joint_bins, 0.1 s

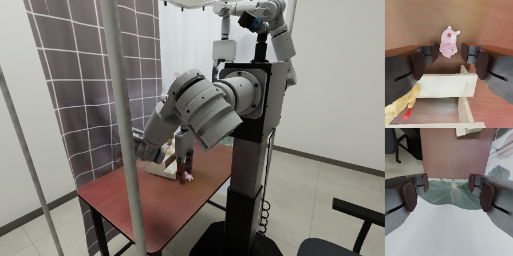R joints 69 106 -100 -65 21 -96 87, 373 -411 491, 0 4 -100, 100 -1 0, 101. L joints -132 -97 -41 91 -31 -122 -73, 333 68 15, 0 1 -100, -17 98 1, 66. Camera -249 797 651, 55 -76 -34, -81 -59 0

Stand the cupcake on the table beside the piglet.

128 128 128 128 128 128 128 255 128 128 128 129 127 127 128 162
